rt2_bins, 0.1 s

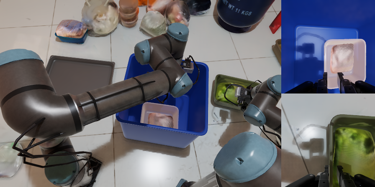R 565 -344 107, 21 1 -98, 98 8 21, 19. L 452 34 211, -22 -4 -98, -96 -18 22, 23. Camera 7 9 1016, 43 14 -89, 33 -94 1

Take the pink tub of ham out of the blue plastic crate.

0 128 128 128 128 128 128 199 128 128 117 128 128 128 190
